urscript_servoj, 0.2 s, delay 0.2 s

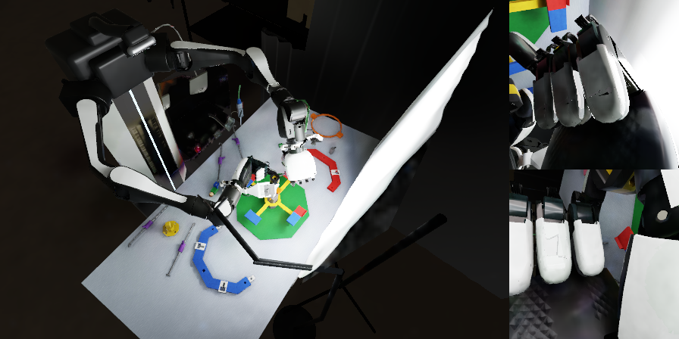R joints -14 -95 114 -94 79 -73, 522 114 212, 52 56 -64, 73 -69 -2, 31, tips 39 96 68, 40 40 73, 23 74 8, 39 72 -5, 53 72 -17. L joints -9 -81 99 -5 52 86, 543 177 204, -43 -19 -88, 84 -45 -31, 15, tips 31 -92 69, 31 -50 72, 20 -74 9, 32 -73 -5, 47 -73 -20. Camera 792 -290 1024, -36 40 -84, 74 67 0
servoj([-0.2476, -1.6620, 1.9963, -1.6396, 1.3745, -1.2768]) # right
rq_move(172) # right
set_thumb([0.039, 0.096, 0.068]) # right
set_index([0.040, 0.040, 0.073]) # right
set_middle([0.023, 0.074, 0.008]) # right
set_ring([0.039, 0.072, -0.005]) # right
set_little([0.053, 0.072, -0.017]) # right
servoj([-0.1542, -1.4220, 1.7314, -0.0853, 0.9078, 1.5033]) # left
rq_move(215) # left
set_thumb([0.031, -0.092, 0.069]) # left
set_index([0.031, -0.050, 0.072]) # left
set_middle([0.020, -0.074, 0.009]) # left
set_ring([0.032, -0.073, -0.005]) # left
set_little([0.047, -0.073, -0.020]) # left

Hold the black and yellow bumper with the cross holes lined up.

servoj([-0.2760, -1.6813, 2.0250, -1.6263, 1.3821, -1.3010]) # right
rq_move(255) # right
set_thumb([0.039, 0.096, 0.067]) # right
rq_move(255) # left
